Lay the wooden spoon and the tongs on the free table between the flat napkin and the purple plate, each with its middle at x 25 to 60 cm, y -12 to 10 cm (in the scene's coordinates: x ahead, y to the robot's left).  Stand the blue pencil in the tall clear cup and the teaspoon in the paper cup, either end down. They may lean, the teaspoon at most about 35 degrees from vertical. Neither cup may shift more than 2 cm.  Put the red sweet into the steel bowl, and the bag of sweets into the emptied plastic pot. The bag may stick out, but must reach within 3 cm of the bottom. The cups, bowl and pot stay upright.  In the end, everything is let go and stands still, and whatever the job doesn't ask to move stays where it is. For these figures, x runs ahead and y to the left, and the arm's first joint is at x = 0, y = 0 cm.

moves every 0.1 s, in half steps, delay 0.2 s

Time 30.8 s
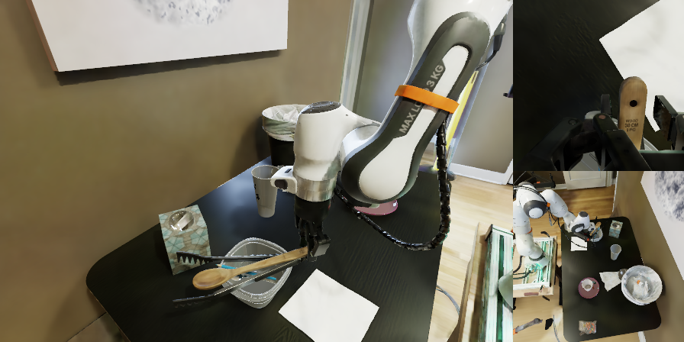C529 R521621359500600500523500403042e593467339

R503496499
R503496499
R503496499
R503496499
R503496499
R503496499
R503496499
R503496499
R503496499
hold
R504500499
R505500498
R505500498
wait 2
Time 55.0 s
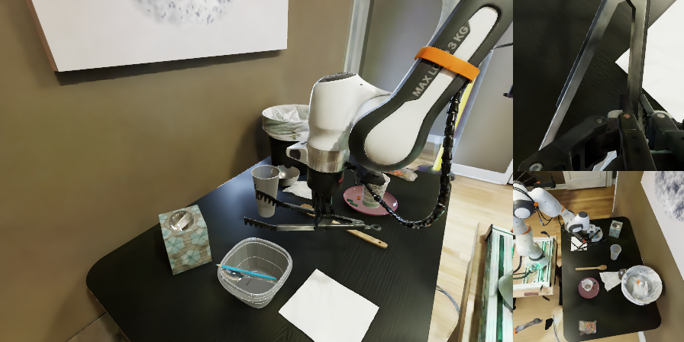C529 R531610368500600501496501400010e605462336

R537544534501532504491
R542558538501534504491
R531552532501528504491
R527564531499528504491
R525572532499530504491
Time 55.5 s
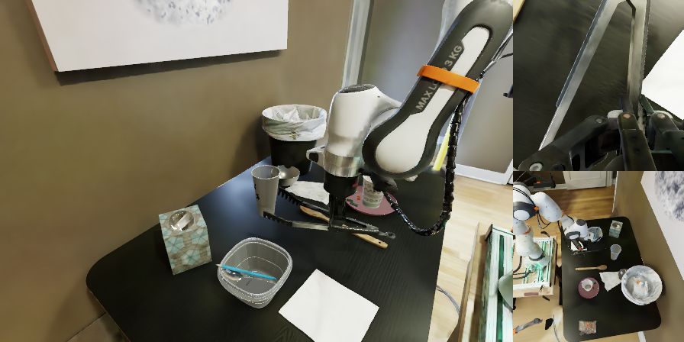C529 R541617374499600501479501402010e604462339

R515566529499526504491
R508572524499518502491
R500574519499512502491
R493560514501508503491
R488560515501508503491
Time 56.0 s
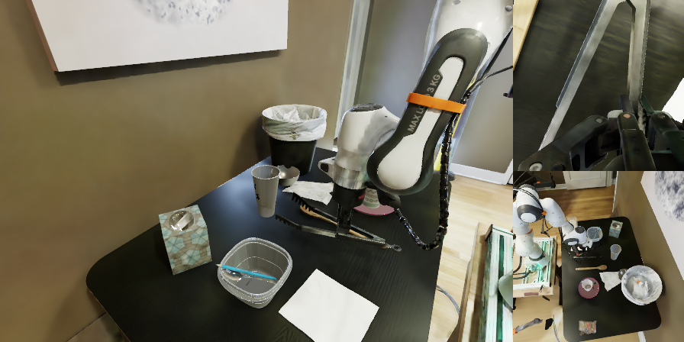C529 R548628377498600500468500405010e598466345

R483556517502506501491
R481554517500506500491
R479550518
R479546516
R481542517
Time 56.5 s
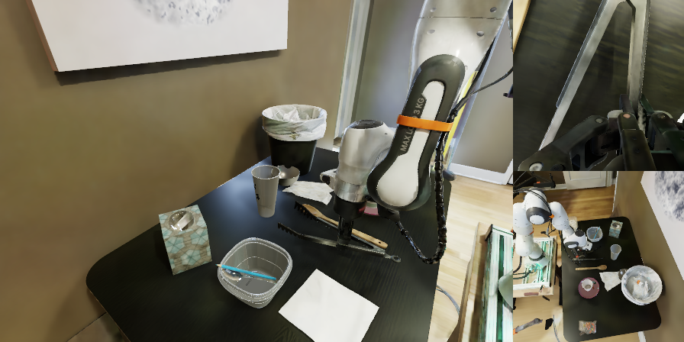C529 R549636377498600500467500406010e592471350

R481532517
R484530515
R484530515502506501491
R484532515502506501491
R484532515
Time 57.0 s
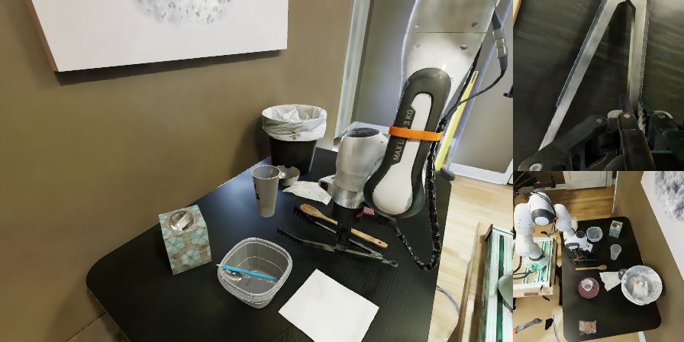C529 R549640377498600500466499406010e588475353

R484528515502504501521
R484522515502504501521
R484518515502504501520
R486516514502504501511
R487516512
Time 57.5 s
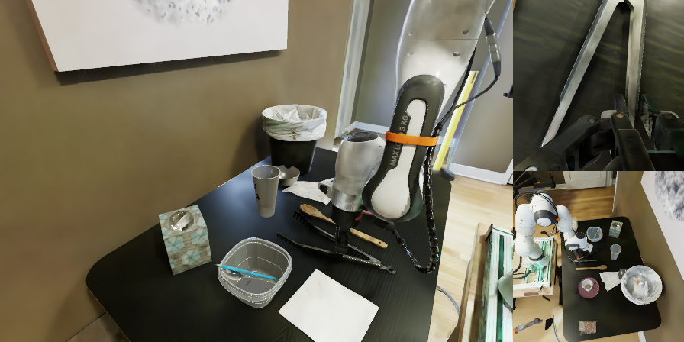C529 R548643378498600500466499406023e586477354

R487516512
R490516511
R493512508
R497508503
hold
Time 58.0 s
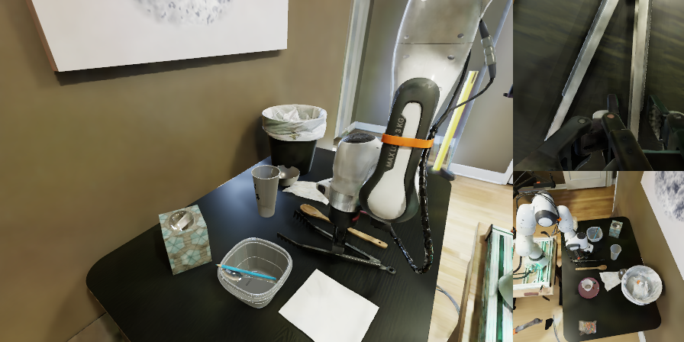C529 R547644379498600501465500406030e585478355

hold
R501496498
R501496498
R501496498
R501496498
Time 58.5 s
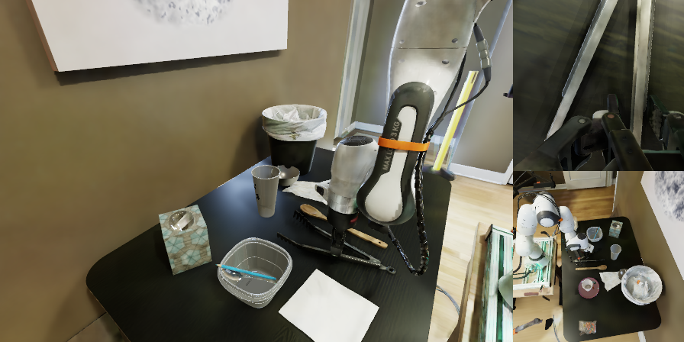C529 R546645379498600501464500407030e584479355

R502496501
R502496501
R502496501
R502496501
R502496501
R502496501
R502496501
R503496499
R503498499
R503498497
R503498497
R503498497
R503500497
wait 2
R500474500
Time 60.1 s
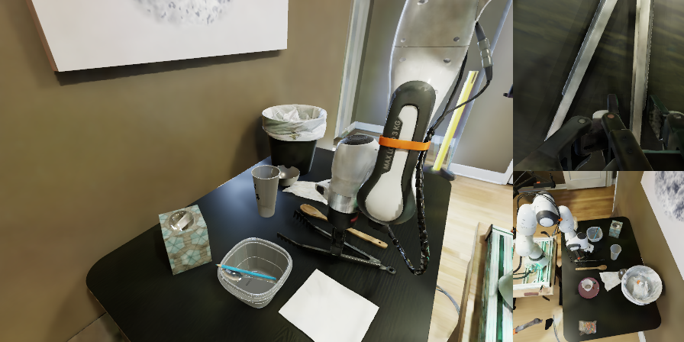C529 R547645379498600501464500407030e584478355

R500448500
R492406497
R487372493
R452370479499490496500
R420380463499482491500
